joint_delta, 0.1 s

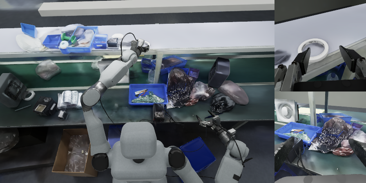R joints -125 55 122 118 65 -33 -57, 294 -464 320, 90 34 -27, 35 -94 0, 100. L joints 114 80 -97 -55 -135 28 -17, 795 -76 533, 84 -38 -38, -42 -91 0, 57. Camera -163 -5 1275, 57 0 -82, -2 -100 -2

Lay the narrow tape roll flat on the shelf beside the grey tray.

L471461494426484493471513
